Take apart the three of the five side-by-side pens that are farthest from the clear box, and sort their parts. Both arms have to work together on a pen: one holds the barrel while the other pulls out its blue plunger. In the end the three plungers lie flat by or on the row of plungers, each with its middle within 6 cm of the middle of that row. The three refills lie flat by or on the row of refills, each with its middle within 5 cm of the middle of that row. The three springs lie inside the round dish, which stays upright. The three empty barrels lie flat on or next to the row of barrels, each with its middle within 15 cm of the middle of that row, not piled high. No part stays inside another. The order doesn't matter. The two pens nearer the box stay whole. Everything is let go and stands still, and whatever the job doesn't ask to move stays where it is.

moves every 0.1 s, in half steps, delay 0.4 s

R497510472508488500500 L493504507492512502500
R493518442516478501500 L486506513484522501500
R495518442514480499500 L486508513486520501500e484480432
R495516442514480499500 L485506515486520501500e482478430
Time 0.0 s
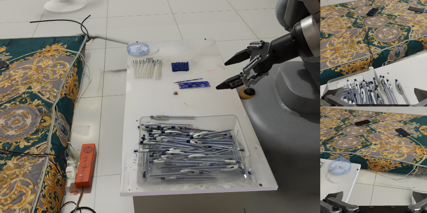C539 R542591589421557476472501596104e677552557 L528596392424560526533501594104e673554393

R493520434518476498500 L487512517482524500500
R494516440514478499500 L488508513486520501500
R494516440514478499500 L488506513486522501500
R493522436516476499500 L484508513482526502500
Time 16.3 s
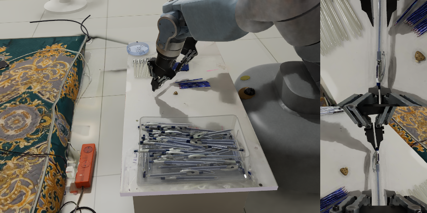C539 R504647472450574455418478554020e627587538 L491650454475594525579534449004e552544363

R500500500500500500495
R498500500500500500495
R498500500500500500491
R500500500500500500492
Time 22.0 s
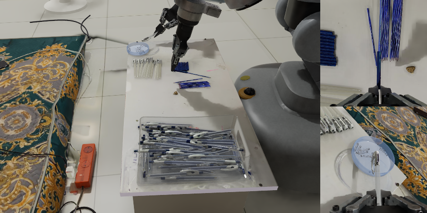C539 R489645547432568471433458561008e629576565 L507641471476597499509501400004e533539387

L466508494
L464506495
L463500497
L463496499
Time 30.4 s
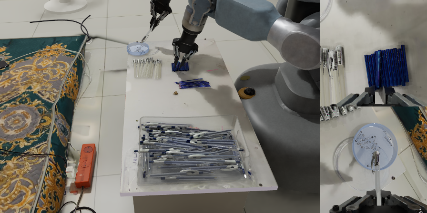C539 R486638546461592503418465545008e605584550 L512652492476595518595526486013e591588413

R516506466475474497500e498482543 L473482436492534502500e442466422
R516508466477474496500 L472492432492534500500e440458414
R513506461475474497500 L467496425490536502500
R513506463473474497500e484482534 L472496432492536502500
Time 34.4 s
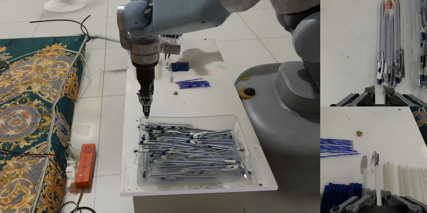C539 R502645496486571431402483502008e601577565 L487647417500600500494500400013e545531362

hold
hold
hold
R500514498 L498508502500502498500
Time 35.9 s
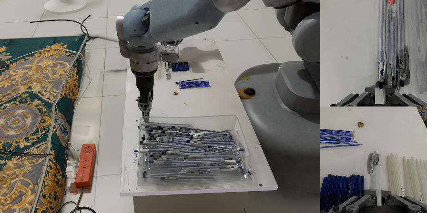C539 R502652496486571431402483502008e599577564 L487653418500600500493500400013e542530365

L501502494498500500495
L503502495
L504502497
L501502496
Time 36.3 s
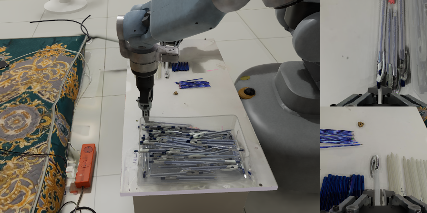C539 R502652496486571431402483502018e599577564 L487654418500600501493501400005e542530365

R502472508 L502490498500498500505
R505442515 L502476502500496500500
R504434518 L499472504502494502500e495468493
R506460487500516502500 L498478523507482505500e495476495
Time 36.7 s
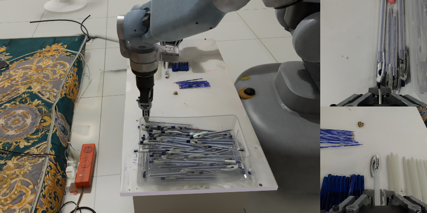C539 R502652496486571431402483502018e600577564 L487653419500600500493500400004e542530365

R509482462503532504500 L504488532507472505500
R520492439503536504500 L510496539509468504500
R517490431503536504500 L508498541511466504500
R517492429502534502500 L509500537511466504500
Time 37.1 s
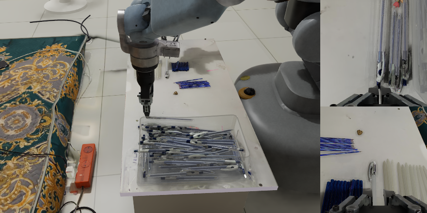C539 R502643499484572432402483505018e603576567 L487650420499600502499502400004e542527364

R517492429502534502500 L508502539511466506500
R519494429503536504500 L510502539511466504500
R520494427501536504500 L512502540511468504500
R517496452498520500500 L510500539511468506500
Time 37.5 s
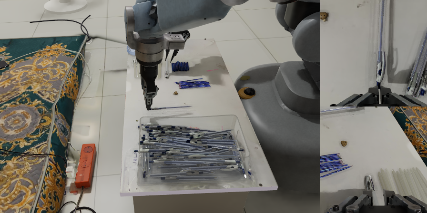C539 R503643490467573440406480528018e615579562 L487649427495600508520508402004e543527363

R512496479 L512500540513466504500
L510502541513466504500e520534498
Re504502489 L508502541513468504500e520538500
Re506502487 L510504541514472499500
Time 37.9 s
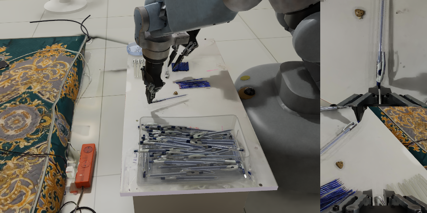C539 R506642476450574454418477552018e627585547 L488649436487598514545518413004e545532362

L510504539514476499500
L506502529510480500500
L507502517506490499500
L503500516506492499500
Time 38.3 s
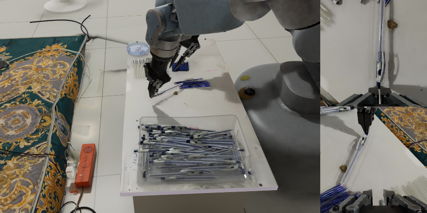C539 R507642475450574454418478553018e629585545 L489649444480596518564527428004e549537362

L501502514506488499500
L503502516506490499500
L505502513504492501500
L502502512504492501500
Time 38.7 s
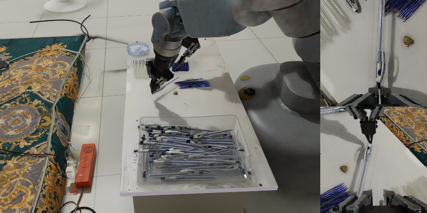C539 R507642475450574454419478554018e629585544 L490649449478595522572531438004e550541362

L505502515506492499500
L503500514504492499500
L502500508
L503500505
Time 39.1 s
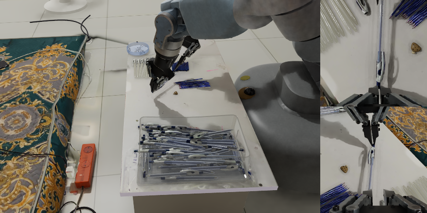C539 R507642475450574454419478554018e629585544 L490649452476594524576533445004e551542363

hold
hold
hold
hold
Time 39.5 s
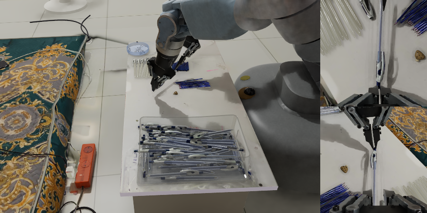C539 R507642475450574454419478554018e629585544 L491650454475594524579534448004e551544363

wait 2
R491518487
R485534474
R485536476
R489530484
R486524489
R487522488
R493514493
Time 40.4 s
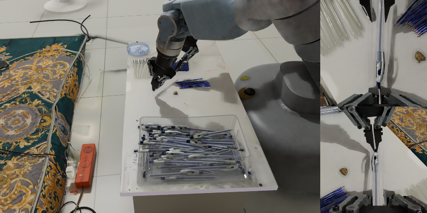C539 R505645472450573454419478554018e627586541 L491650454475594525579534449004e551544363

R498506498e489500508
R498502498502498500495e492498510
R498502500502498500495
R500502500502500500491
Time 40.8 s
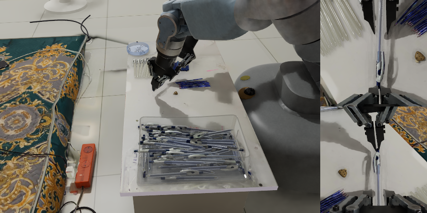C539 R503649470450573454419478554018e625587539 L491650454475594525579534449004e551544363

R500504500500500500492
R500502498500500500494
R502502498500500500495
R502502500500500500495
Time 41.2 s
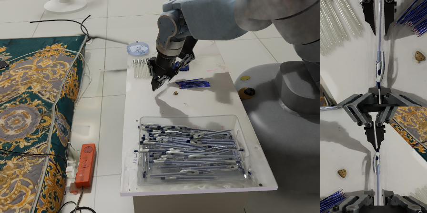C539 R502650470450574454418478553015e624587540 L491650454475594525579534449004e551544363

R502502500500500500495
R508500509500500500505 L492500489
R516500519 L486502480
R519500525 L478502470
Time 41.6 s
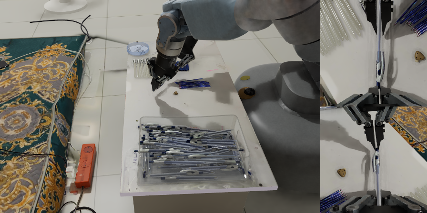C539 R502650470450574455418477553008e624587540 L491650454475594525579534449004e551544363

R519500525 L475502466
R523498534 L470500463
R529498543e527486535 L467500456
R521498535 L470500461
R515498526 L478500470e509502492
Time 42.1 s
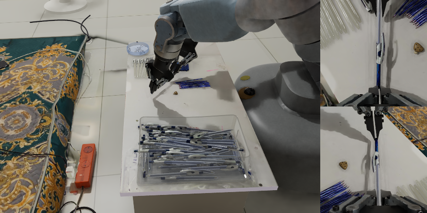C539 R505650474450574455418477553008e627586542 L489650450476594525579534449004e552543362

R517496523 L481500475e509504494
R517500525 L484504471
R512498520 L487504476
R509498515 L490502482
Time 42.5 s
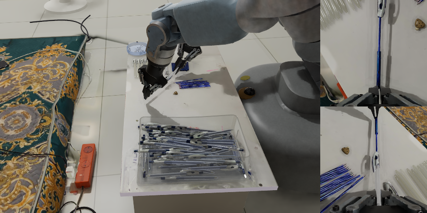C539 R509649480450574454418477553008e632584548 L484650444475594525579534449004e553542360

R506500511 L491500487
R508494509 L492490489
R508486511 L489480488
R504488507e507500495 L493482493
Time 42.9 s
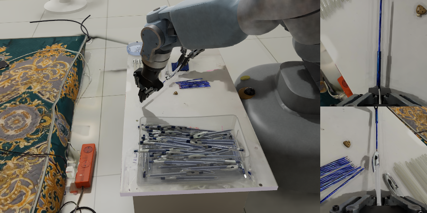C539 R512649484450574455418477553008e635582550 L481651439476594525579534449004e554542359

R500496502e504502491 L498492498
hold
hold
hold
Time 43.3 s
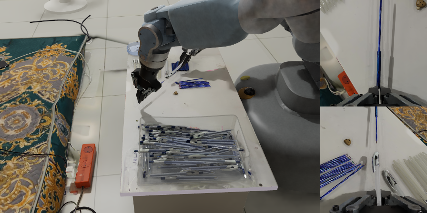C539 R513648486450574454418477553008e636581552 L480649437475594524579534449004e554541359

hold
R487498529501502504500 L511496514496508501500
R472496554502502508500 L522494526490518502500
R466498574504504509500 L526492538488524502500
R467498570504504509500 L526492540488524502500
R467498570502504510500 L526492538488522502500
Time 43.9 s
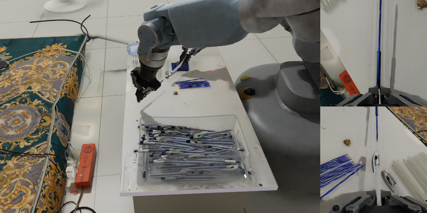C539 R513647487449573454419477553008e637581551 L480648437475594524578534448004e554540359

R467500570502504510500 L528492539488522502500
R465502572505504507500 L526490538488524502500
R465502570505502503500 L526490538488524502500
R463500569505502503500 L525492536489522504500
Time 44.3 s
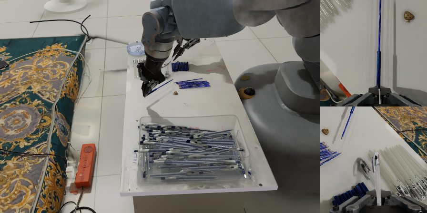C539 R507646499444570456421470554008e637580555 L485647443477595520569530434004e551539361

R463502573505502503500 L528492537487524505500
R467502568504502501500 L527492535486524503500
R465502572504502501500 L524490538488522502500e482508530
R465500568503502504500 L523492536488522502500e483510530
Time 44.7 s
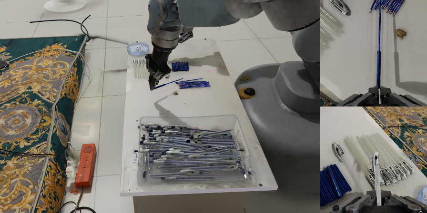C539 R501646511440568458423466555008e635579558 L489645449479596516559525423004e547539365

R465502572505504503500 L528494539488522502500
R467502570 L528494537488524502500
R465500570505502503500 L526492538488524502500
R463500573505502503500 L525492536489524504500
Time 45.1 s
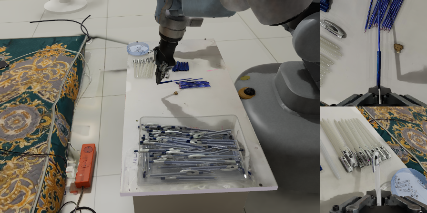C539 R494645526438568461425462554008e630578563 L495644456479597509543518412004e542539371

R465502570504502501500 L525492536489524504500
R478500545 L530494537486526503500
R491500518 L531494545482530504500
L520512531490520502500
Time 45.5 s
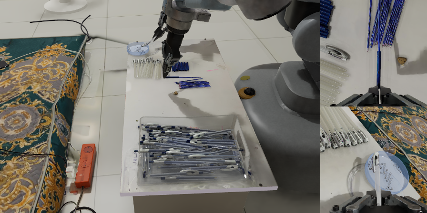C539 R487646539436568464426459554008e625576566 L500642463478597504528510405004e538539378

Re500504492 L507528515498506500500
Re500504492 L484526493e494496511
L477516498e490488512
L465506497
